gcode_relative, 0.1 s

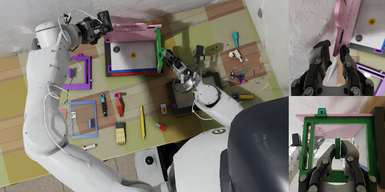R 454 33 101, 88 47 2, 2 0 -100, 11. L 579 252 198, 29 -57 -77, -94 -3 -33, 18. Camera 209 171 1185, 8 -1 -100, -25 -97 -1

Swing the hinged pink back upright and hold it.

T1 G91 G1 X-0.5 Y0.3 Z0.0 A0.0 B0.0 C0.0 S0.0
T2 G91 G1 X0.0 Y0.0 Z0.0 A0.0 B0.0 C0.0 S17.7
